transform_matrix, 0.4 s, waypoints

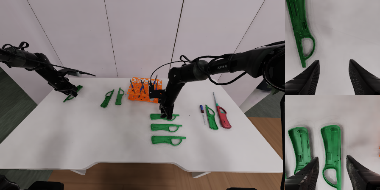R 337 -94 48, -2 14 -99, 100 -1 -2, 44. L 435 409 70, 19 -5 -98, -27 -96 -1, 44. Camera 22 2 479, 71 1 -70, 2 -100 1
right matrix: 0.010 1.000 -0.015 0.337 0.990 -0.008 0.138 -0.094 0.137 -0.017 -0.990 0.048; gripper: 0.044
left matrix: 0.943 -0.270 0.195 0.435 -0.266 -0.963 -0.047 0.409 0.200 -0.008 -0.980 0.070; gripper: 0.044

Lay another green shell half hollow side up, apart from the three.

right matrix: 0.009 1.000 -0.009 0.339 0.992 -0.008 0.129 -0.094 0.129 -0.010 -0.992 0.055; gripper: 0.045
left matrix: 0.954 -0.170 0.246 0.518 -0.164 -0.985 -0.045 0.454 0.250 0.002 -0.968 0.056; gripper: 0.045
